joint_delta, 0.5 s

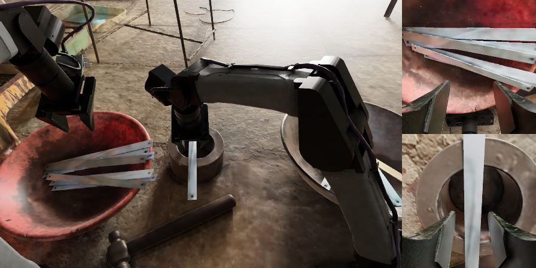R joints 47 127 110 -56 21 48, 356 18 91, 46 -4 -89, -8 -100 0, 44. L joints -5 97 96 -70 0 0, 343 282 204, 32 -3 -95, -8 -100 0, 58. Camera -86 20 576, 70 -5 -72, -10 -99 -3

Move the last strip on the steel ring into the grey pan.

R500500500499497500456 L500500500500500500501
